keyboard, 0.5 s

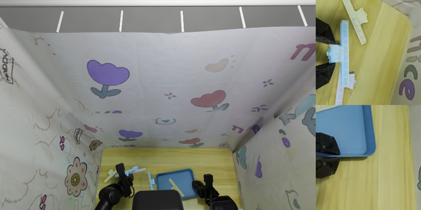R 245 1423 199, -28 82 51, 96 22 17, 2. L -225 1382 230, -14 91 39, 94 0 33, 35. Camera 1446, -1 87 50, 100 1 0

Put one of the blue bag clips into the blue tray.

R> x2 L> d68 s10 e13 x35
